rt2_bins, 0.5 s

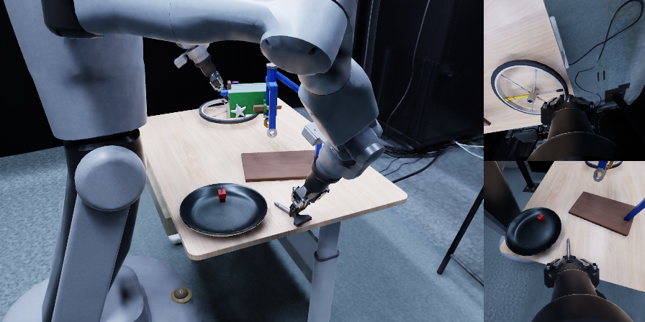R 400 -186 13, -15 43 -89, 97 24 -5, 12. L 508 550 29, 48 -15 -86, 30 95 0, 14. Camera -24 -905 628, 33 81 -49, 93 -38 -1

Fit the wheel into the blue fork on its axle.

0 129 133 160 129 126 123 255 123 117 159 129 129 127 255
